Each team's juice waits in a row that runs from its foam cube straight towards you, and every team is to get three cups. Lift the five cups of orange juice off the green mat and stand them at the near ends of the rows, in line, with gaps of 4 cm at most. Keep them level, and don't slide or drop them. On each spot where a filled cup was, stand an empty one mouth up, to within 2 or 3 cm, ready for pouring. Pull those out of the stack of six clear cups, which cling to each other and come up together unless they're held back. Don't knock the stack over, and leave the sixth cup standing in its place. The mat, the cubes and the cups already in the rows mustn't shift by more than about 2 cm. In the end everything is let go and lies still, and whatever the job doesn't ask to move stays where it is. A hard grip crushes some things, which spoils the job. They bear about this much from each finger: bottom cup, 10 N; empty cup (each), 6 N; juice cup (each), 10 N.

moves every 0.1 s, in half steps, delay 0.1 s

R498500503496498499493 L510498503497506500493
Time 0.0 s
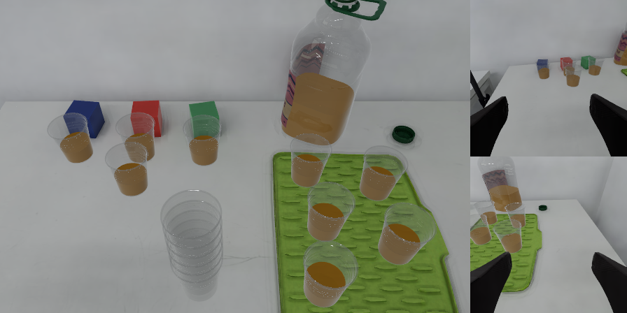C546 R581595291508529595600499492089 L430588291503515599600505496089

R493500505492496497493 L519496505493512502493
R484496513481490492500 L551492513483526505500
R477488523473482486500 L575482518477540507500
R465480538464472481500 L611466524471552510500
R457478548457466476500 L636458528467558512500
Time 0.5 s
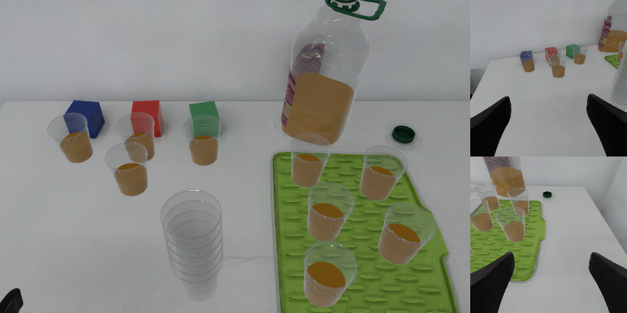C546 R578597292503543590600495499083 L438589293518528594598507480083

R452482557455458477500 L653456532466562514500
R468486541470470484500 L609468520480536512500
R465492541467466487500 L613470518480530515500
R457496545463458491500 L629472518478526518500
R449496554461448492500 L651462525477528523500
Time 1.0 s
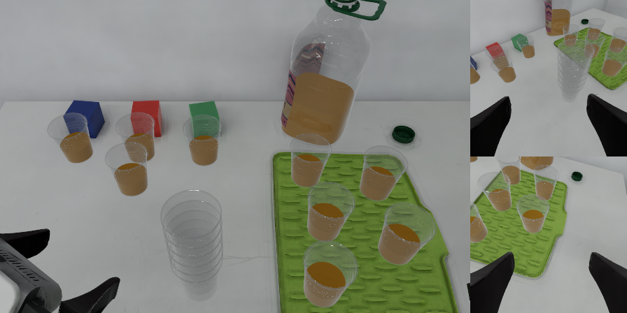C546 R570595301490567574596486526083 L464583297544550575583508445083

R442494557464438500500 L657460525480524525500
R439494554468434505500 L656466522480520525500
R440494547476432514500 L650490517479514524500
R442490541481434521500 L643508516478510521500
R452488531488442521500 L624534514473504515500
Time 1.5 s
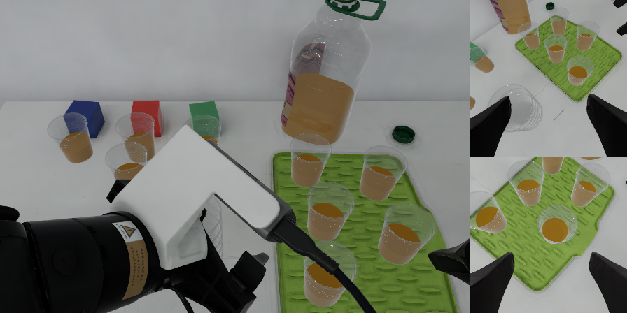C546 R562597315468582548577493563083 L499580303545569556571510431083

R460484522492450519500 L608548512473502509500
R469488511496464518500 L581548508476500504500
R472490503499474514500 L560542504482498501500
R477490494500484513500 L536522503490498497500
R479486491503490510500 L523506500498500493500
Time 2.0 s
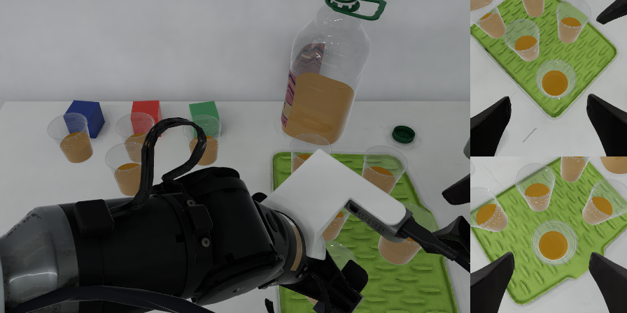C546 R561600323456583536561498580083 L519597307539582541571502429083

R477478490501492511500 L513486500503500490500
R476476489500494513500 L507476501505500491500
R472476483499494514500 L500470497503500492500
R472474483499494514500 L495468496504500495500
R471472482499494514500 L494466498
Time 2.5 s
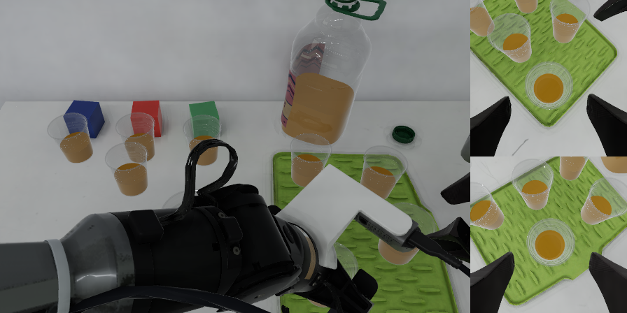C546 R562602324457583536560496580083 L522602307541582539570499429083

R471472482499494514500 L492464497
R475476483498492512500 L492464497
R481480482498492509500 L492464497
R499508494497496500500 L492466497
R518532512495502493500 L494474498
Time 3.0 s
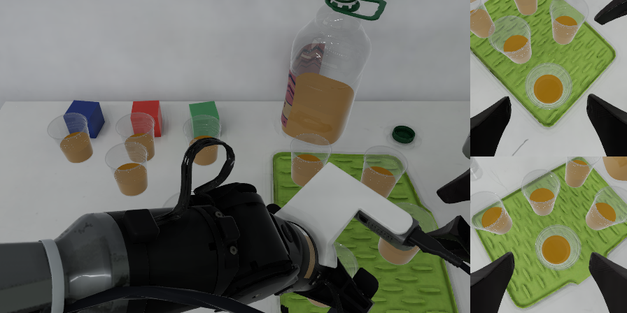C546 R559599323453581535558499581083 L522600307542581540570499429083

R518532512496504492500 L500510500499500504500
R515524510497504495500 L507544501497500508500
R509514505 L507542501495500506500
R504512501 L507530501
R504510501 L507514501
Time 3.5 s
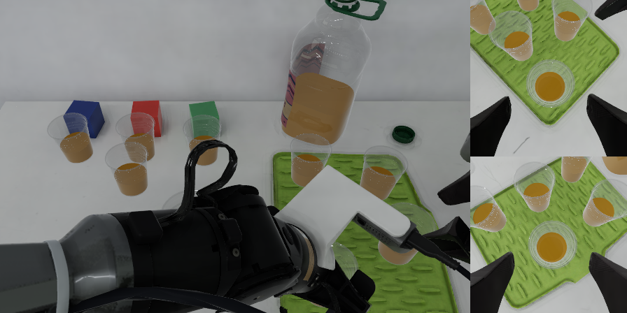C546 R561602324455582535560498580083 L522603307540583540570500429083

R504510501 L507506501
R504508501 L507506501
R504506501 L507506501
L507504501
L507502501
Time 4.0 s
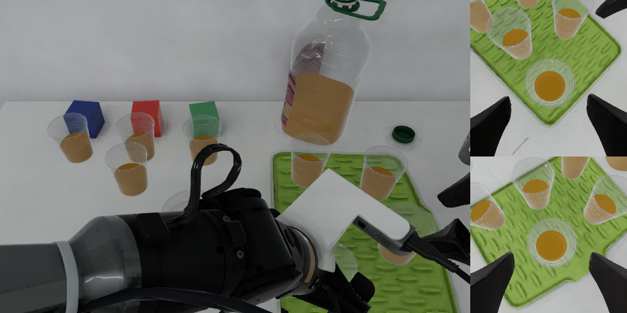C546 R562603324455583534560499580083 L522604307539583539570500429083

L504498501
L504496501
L503496500
hold
hold
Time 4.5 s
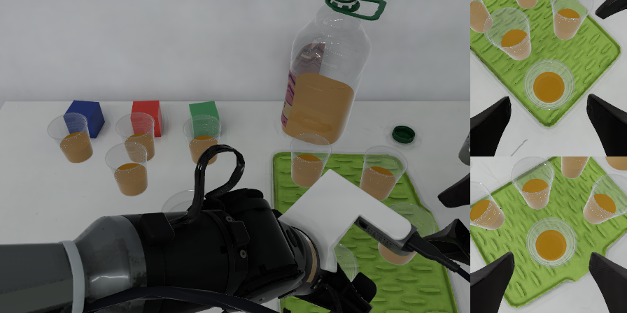C546 R562603324456583534560499580083 L522604307540583539570500429083

hold
R493514505500498500495 L506514505500500500495
R488526508500498500495 L510526510500500500495
R478550515501498498495 L519550521500500500495
R466568517500498500495 L524568527500500500495
R467566512500498500495 L520562529503498500495
R473554509500500500495 L515548527503498500495
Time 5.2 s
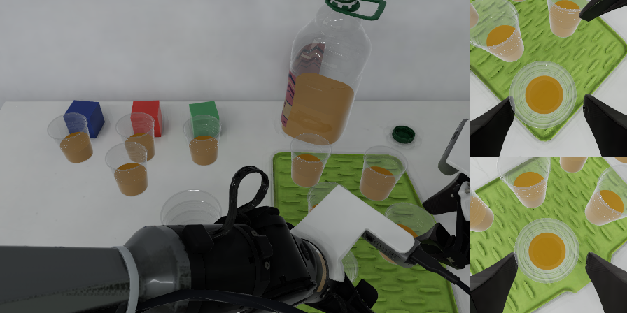C546 R560612327457583534559498580074 L526613309540584538569499428074

R481532505502500501495 L508526522
R484520500 L505514519
R487510497 L500504513
R489504494 L497498510
R490502490 L495494509
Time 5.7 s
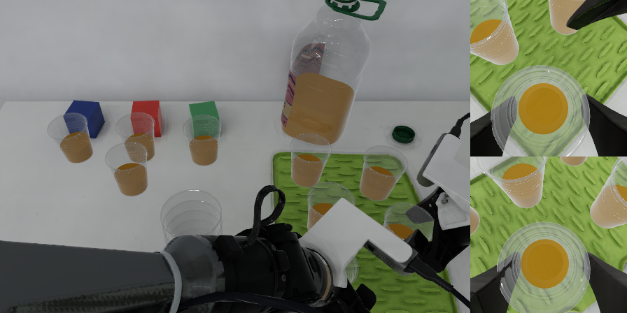C546 R558618330457583536561497579069 L529619311540583538569500428070

R490500490 L495494509
R490500490 L495494509
R490498490 L494496508
R492498491 L495496506
R494498495 L496496505
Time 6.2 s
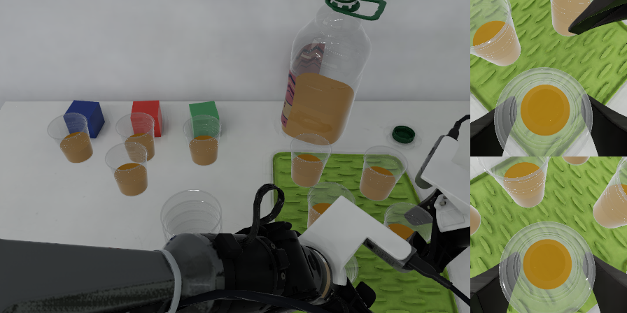C546 R557619329457583535560497580069 L528619312540583539570500428070

R497496498 L496498502
R497496498
R498496499
R498496499
R498496499
hold
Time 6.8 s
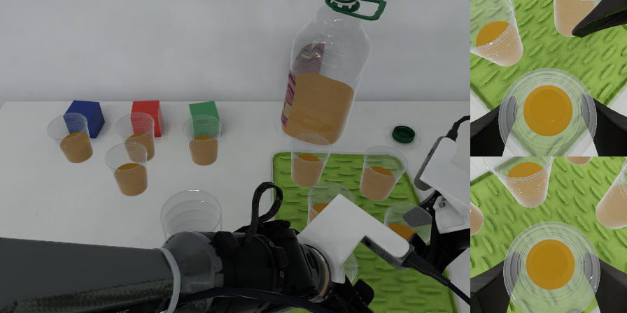C546 R556619328457583535560498580069 L528619312540583539570500429070

hold
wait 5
R500500500500500500495 L500500500500500500495
R500498500500500500495 L500498500500500500495
R500498500500500500495 L500498500500500500495
R500498500500500500495 L500498500500500500495
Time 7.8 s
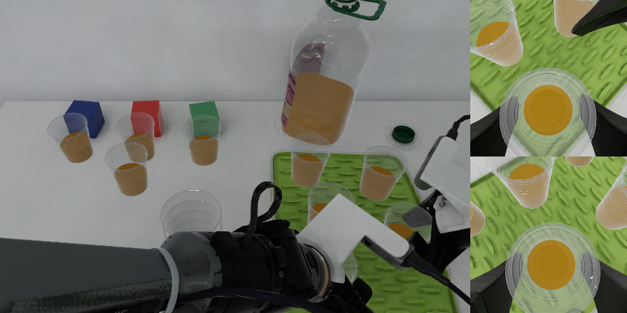C546 R556618328456583535560498580064 L528619312540583539570500429065

R500500500498500499495 L500500500500500500495
R502500501498500499495 L500498500500500500495
L500500500500500500495
hold
R499498504 L501488498
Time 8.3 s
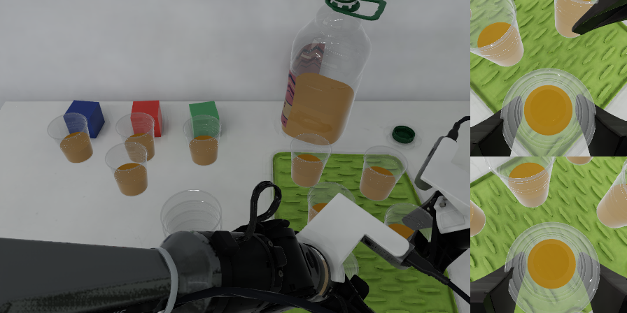C546 R556618328457583534560499580057 L528619312540583539570500429057

R499498504 L500474500
L497448508
L493426515
L470410545501496496500
L448406569501494496500
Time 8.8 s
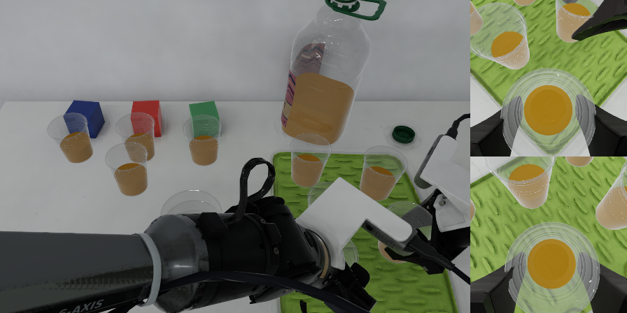C546 R556618328457583534560498580057 L526611314539583539570500429057

R502490501 L424416596501486496500
R502478501 L411426606500478497500
R498440509503504500500 L396442606500470497500
R493406515506506499500 L385452603501462498500
R471384530507510501500 L370464586501458498500
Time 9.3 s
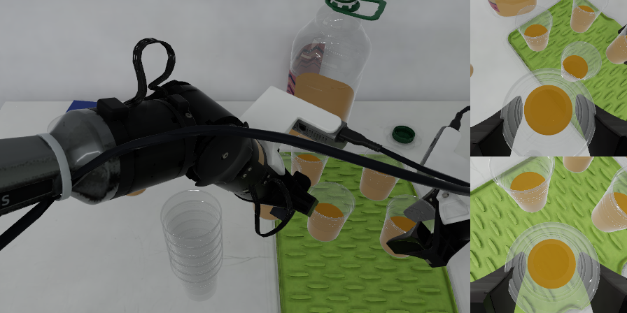C546 R556613329457583535560498580057 L508597334534583545580500440057

R449378541509512502500 L360470573501454498500
R417396557509514502500 L350478557501452498500
R395412568510518503500 L343490547498452499500
R371440576513520506500 L338502537498454499500
R359464585515520507500 L337508532500456500500
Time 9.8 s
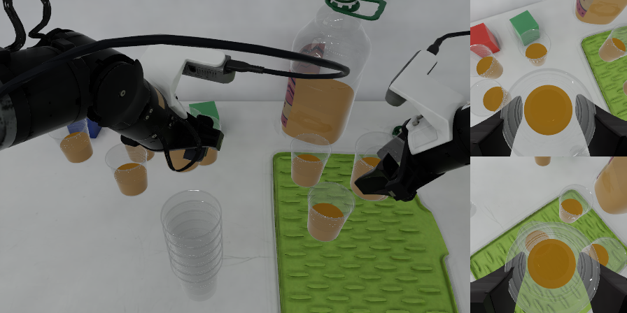C546 R540592337458582538563496578057 L477591347518582554596499470057

R353482593518520506500 L338518530500456500500
R350488596521520509500 L340522531503456500500
R349494594524520511500 L351540537503456500500
R348494592524518514500 L358558541503458500500
R358492586524516514500 L386582545501466498500
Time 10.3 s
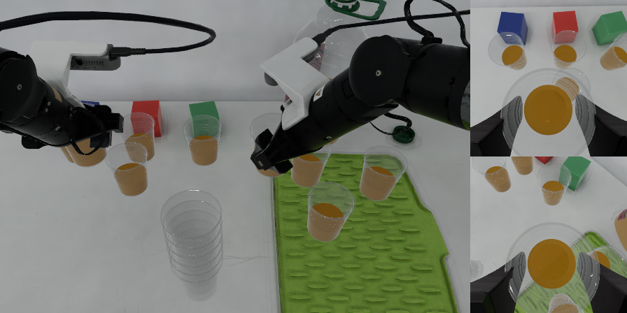C546 R508596350462582542570497571057 L443595352499583556600499503057

R369486582526514515500 L408604542498474499500
R393480568526512515500 L445606531497484500500
R416474558524510514500 L472598519498492499500
R445468543522508515500 L491576511
R464464535520504513500 L498560509
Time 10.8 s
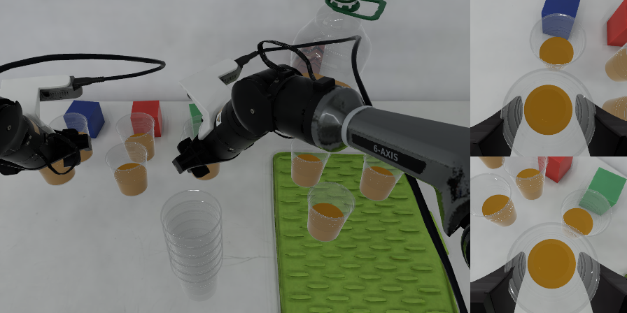C546 R485608358464582544576498565057 L428613357490583555598500519057

R480454528520502511500 L499542507
R486444527521500512500 L501530506
R487434526523498513500 L502522504
R486430527524498511500 L502516504
R486430527524498511500 L500514503
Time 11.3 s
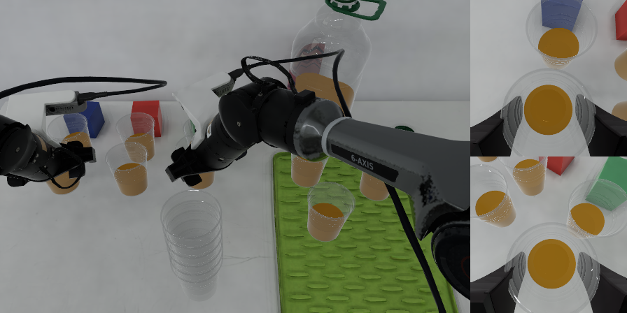C546 R484613358466584543577499563057 L428618358490583555598499519057

R486428527524498511500 L502514501
R486428527524498511500 L502514501
R486428527526498513500 L502514501
R486432527524498511500 L502512501
R487442523520498511500 L500506500
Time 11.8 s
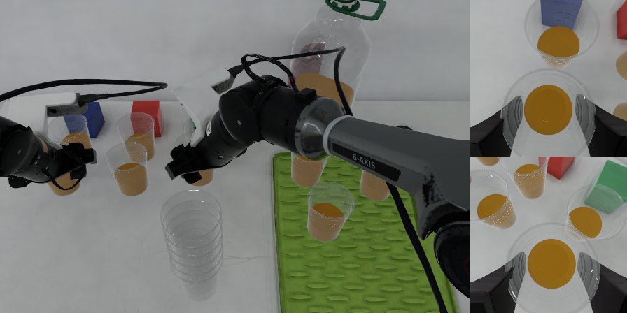C546 R483610359465582546577498564057 L428619358490583555598499519057

R496514505502500501500
R504578488485502493500
R507588485483502492500
R507580488487500494500
R505554491491500498500
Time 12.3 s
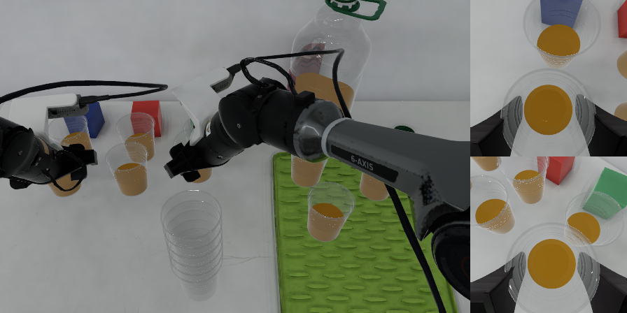C546 R483613360465582546577497564057 L428620358490583555598499519057

R500532497
R500522500
R501520498
R504522498
R502522497
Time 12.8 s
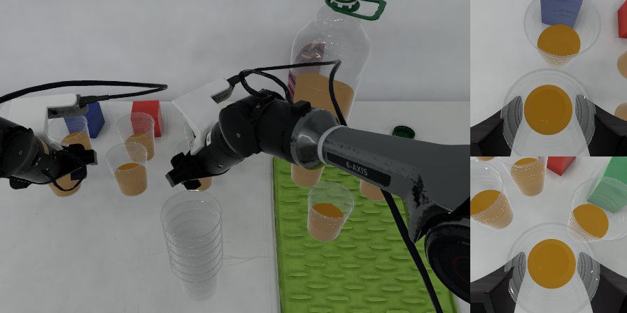C546 R483616359465582545577498564057 L428620358490583555598499519057

R504520498
R504512498
R503504500
hold
hold
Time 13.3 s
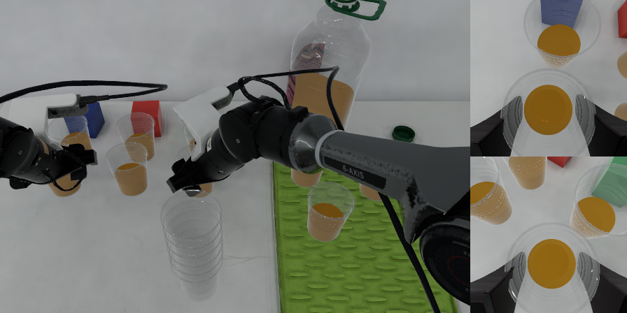C546 R483619359465583544577499564057 L428620358490583555598499519057

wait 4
R500498500500500500526 L500500500499500502525
R501498498500500500526 L500500500499500502525
R504486495500500500513 L500500500500500500513
R507476491
R516446480
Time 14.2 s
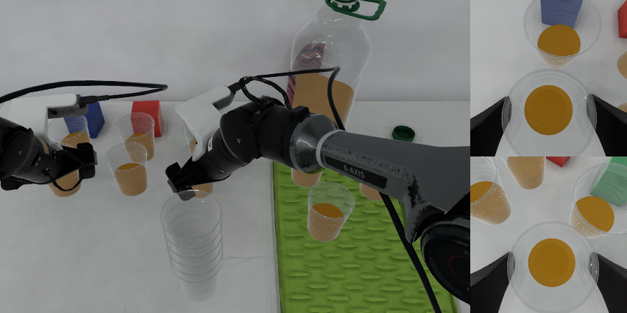C546 R484619359465583544577499564082 L428620358490583555598499519082

R524422470
R543426468
R561440472494498501500
R598462473493498502500
R628474474493498505500
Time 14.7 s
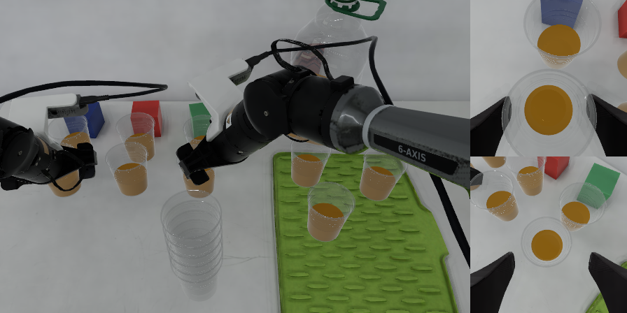C546 R491604354463582544577499564082 L428620358490583555598499519082

R649482476495498506500
R655484482497498508500
R652490485497498510500
R649498486496496512500
R638506484497494513500
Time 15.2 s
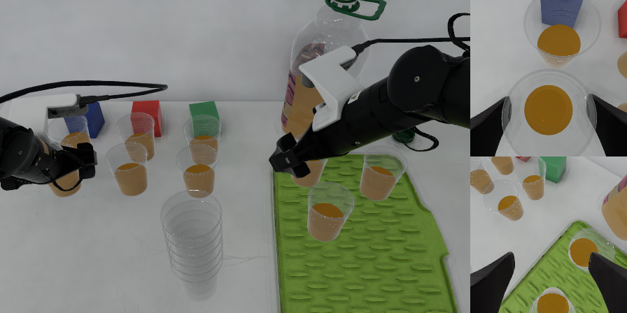C546 R524598351459580544577503564082 L428620358490583555598499519082

R627510481500492516500
R603514479504490518500
R580516479504490521500
R555518485506492518500
R540522488506494515500
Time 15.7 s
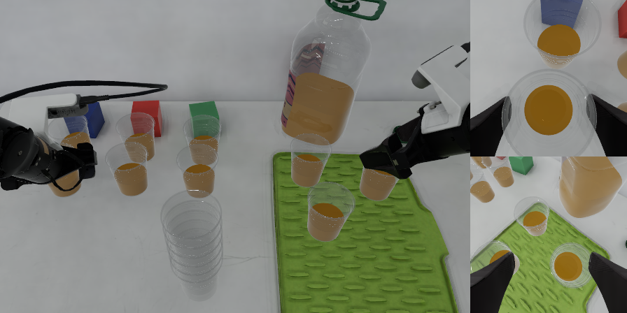C546 R553596351455573552576501565082 L428620358490583555598499519082

R520528491501494511500
R508532493498496509500
R498534496495496506500
R495538496493498505500
R488536493491496508500
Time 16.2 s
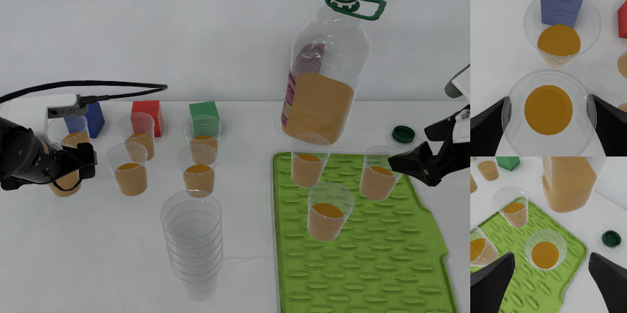C546 R562598353458569559577492564082 L428620358490583555598499519082

R480534489487496513500
R474530487488494516500
R473528486486494517500
R473528486486494517500
R473528486485496516500
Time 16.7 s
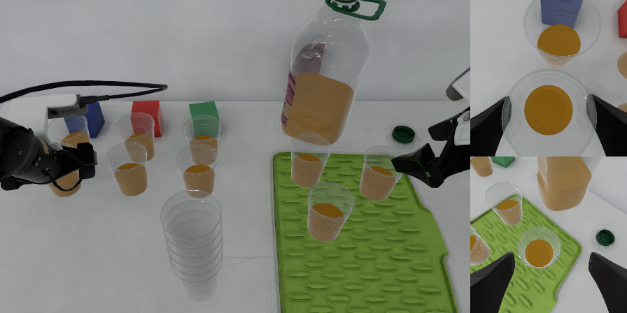C546 R564599353460569560577489563082 L428620358490583555598499519082

R474522487487494513500
R479512488491494511500
R483504492494496508500
R491500495
R496500499
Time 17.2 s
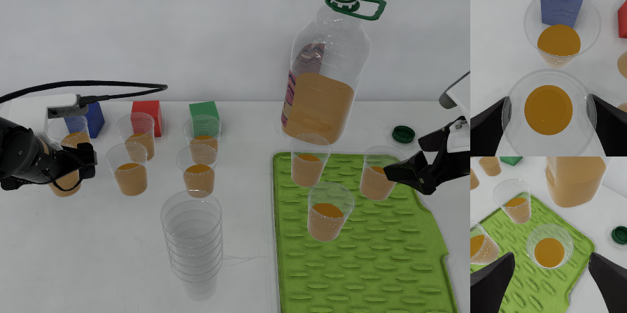C546 R561602352455570555576497565082 L428620358490583555598499519082

hold
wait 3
L502488494
L503474490
L504444475
L507418462
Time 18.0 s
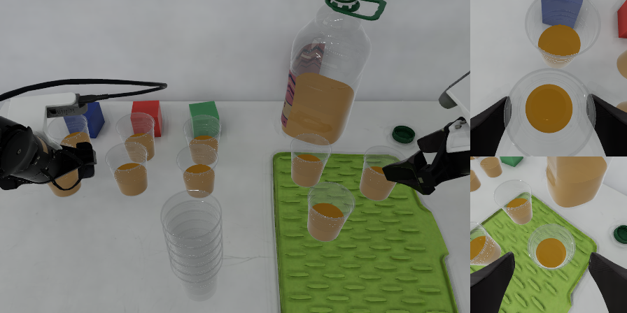C546 R561602352455570555576499565082 L428618358490583555598499519082

L529418460499506502500
L554432464495512503500
L600450467489524504500
L635456472488534503500
L661462474490540503500
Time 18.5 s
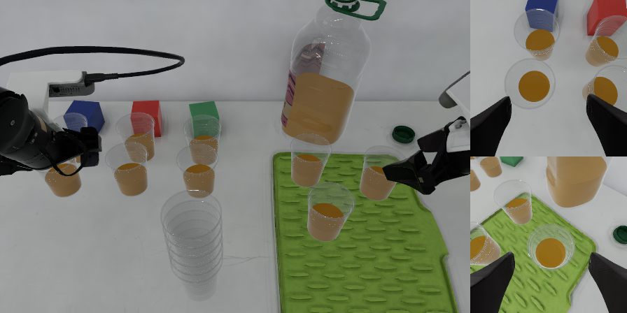C546 R561602352455570555576499565082 L438605351493585553599501512082

L674470474492544501500
L676478471493544499500
L674486470494544501500
L675494465494544501500
L675494463497544500500
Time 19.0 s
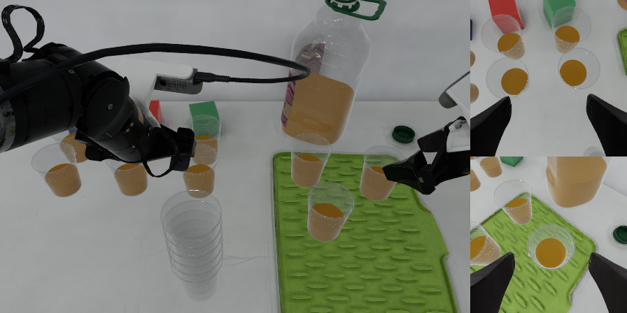C546 R561602352455570555576499565082 L473599346509587549598501481082

L674494457501544498500
L675492453504542495500
L664494451508540493500
L654494454509538495500
L629492459511532493500
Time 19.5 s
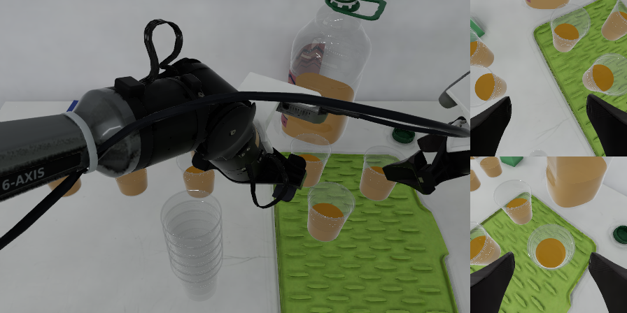C546 R561602352455570555576499565082 L508599338525586545588500452082

L613488467512528492500
L580492476511520493500
L558496485508514493500
L533498493507508495500
L518496499507504495500
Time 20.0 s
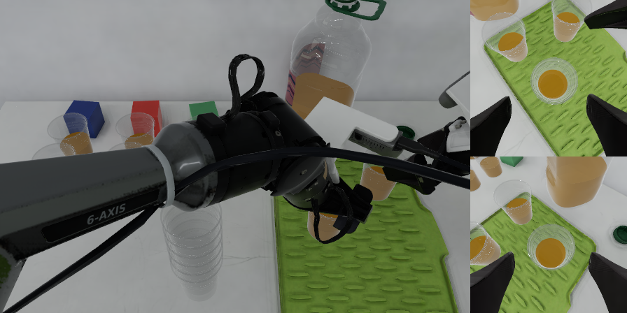C546 R561602352455570555576499565082 L526602331533584543580499440082

L512490502507504495500
L510488500505504497500
L508490499
L507488498
L507488498
L507488498
L506488499
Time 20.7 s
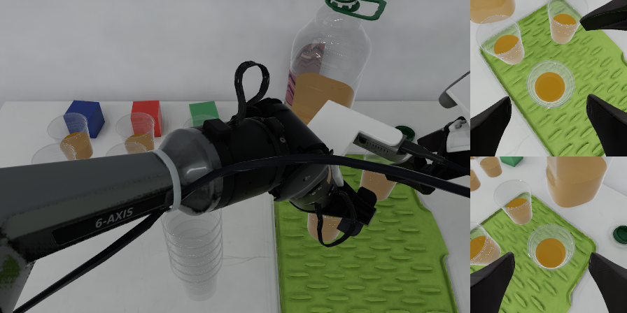C546 R561602352455570555576499565082 L527602331535583543579499439082

L506490499
L503492500
L502492501
L500494500
L500494500
L500494500
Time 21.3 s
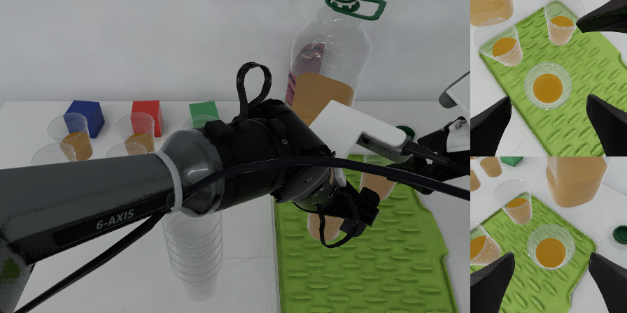C546 R561602352455570555576499565082 L528602331536583544579499438082

hold
hold
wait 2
L502510504500500500495
L505520507500500500495
L512546517499498502495
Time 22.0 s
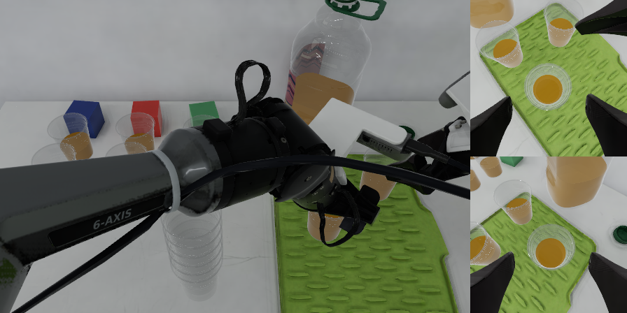C546 R561602352455570555576499565082 L528601331536582544579499438079

L517574524498498503495
L519584528498498503495
L519574528499498502495
L515552527
L511536524
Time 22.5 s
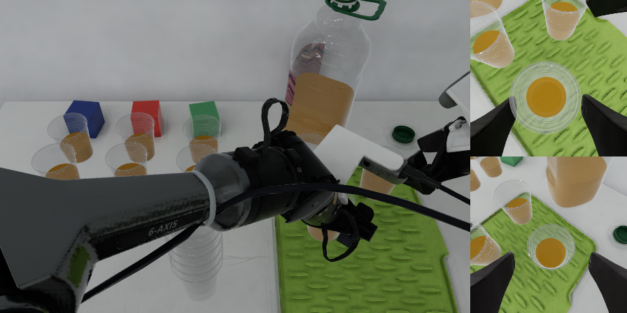C546 R561602352455570555576499565082 L531614334535583543578501437070

L507522521
L503516515
L500508513
L498504512
L498504512
